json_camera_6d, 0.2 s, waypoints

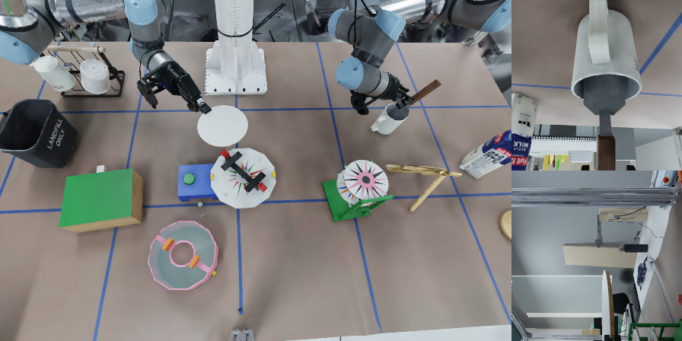R -134 -162 661, 67 68 -28, -4 41 91, 4. L 511 -252 834, 85 4 53, -21 -89 40, 36. Camera 823, 4 -41 -91
{"right": {"position": [-0.134, -0.162, 0.661], "rotation": [-0.737, 0.602, -0.308, -0.043, 0.413, 0.910], "gripper": 0.004}, "left": {"position": [0.511, -0.252, 0.834], "rotation": [-0.490, 0.451, 0.746, -0.209, -0.892, 0.402], "gripper": 0.036}}

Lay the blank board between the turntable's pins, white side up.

{"right": {"position": [-0.133, -0.162, 0.661], "rotation": [-0.735, 0.601, -0.313, -0.046, 0.417, 0.908], "gripper": 0.000}, "left": {"position": [0.487, -0.231, 0.802], "rotation": [-0.340, 0.252, 0.906, 0.130, -0.942, 0.311], "gripper": 0.036}}
